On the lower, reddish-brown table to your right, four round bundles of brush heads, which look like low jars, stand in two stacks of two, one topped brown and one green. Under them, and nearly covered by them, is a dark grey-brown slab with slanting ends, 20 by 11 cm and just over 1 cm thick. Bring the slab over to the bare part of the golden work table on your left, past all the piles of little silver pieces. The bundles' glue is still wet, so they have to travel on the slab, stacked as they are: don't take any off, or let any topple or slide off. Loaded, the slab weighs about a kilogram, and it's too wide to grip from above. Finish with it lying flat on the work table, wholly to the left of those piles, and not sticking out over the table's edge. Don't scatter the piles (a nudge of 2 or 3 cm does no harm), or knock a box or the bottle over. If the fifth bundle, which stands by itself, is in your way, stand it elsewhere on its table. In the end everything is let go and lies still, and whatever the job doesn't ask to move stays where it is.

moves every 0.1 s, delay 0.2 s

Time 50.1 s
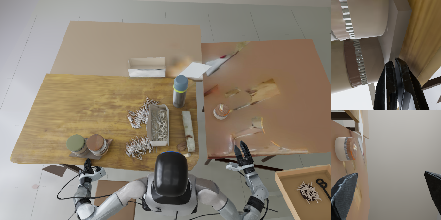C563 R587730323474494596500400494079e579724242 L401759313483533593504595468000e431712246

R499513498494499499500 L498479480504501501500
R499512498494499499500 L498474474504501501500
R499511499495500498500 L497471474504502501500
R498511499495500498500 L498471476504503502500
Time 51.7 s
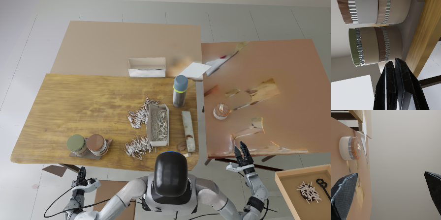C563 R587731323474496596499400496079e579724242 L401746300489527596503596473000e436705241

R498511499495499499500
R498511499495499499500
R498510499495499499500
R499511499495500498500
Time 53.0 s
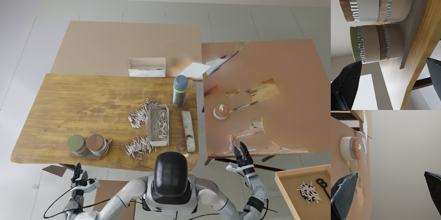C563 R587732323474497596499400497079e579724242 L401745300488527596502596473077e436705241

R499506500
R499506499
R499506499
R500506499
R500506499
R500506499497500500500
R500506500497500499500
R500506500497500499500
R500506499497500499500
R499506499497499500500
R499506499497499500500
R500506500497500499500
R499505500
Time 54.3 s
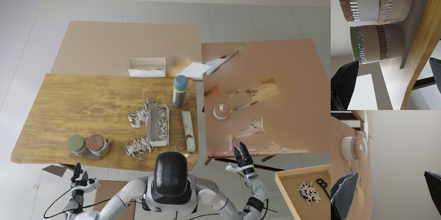C563 R587732323474498596499400497079e579724242 L401745300488527596502596474081e436705241

R499505500
R499506500497499499500
R499506499497499500500
R500506499497500500500
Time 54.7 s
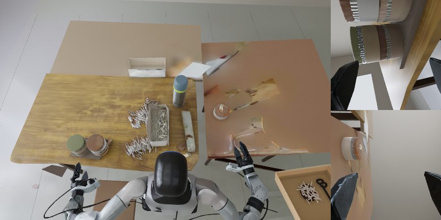C563 R587732323474498596499400497079e579724242 L401745300488527596502596474081e436705241

R499506499
R499506500
R499506499
R499506499497500500500
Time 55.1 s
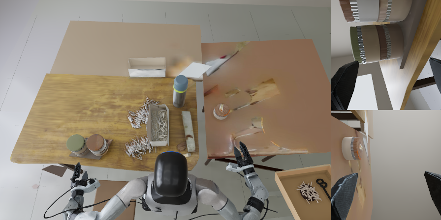C563 R587732323474498596499400497079e579724242 L401745300488527596502596474081e436705241

R499506499497500500500
R499506499
R500506499497500500500
R500506499497500500500
R500506499497500500500
R500506499
R500506499497500500500
R500505499
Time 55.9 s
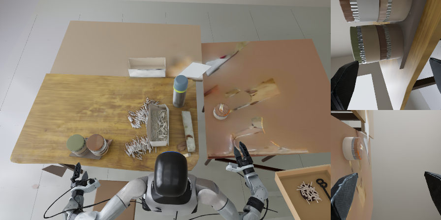C563 R587732323474498596499400498079e579724242 L401745300488527596502596474081e436705241

done
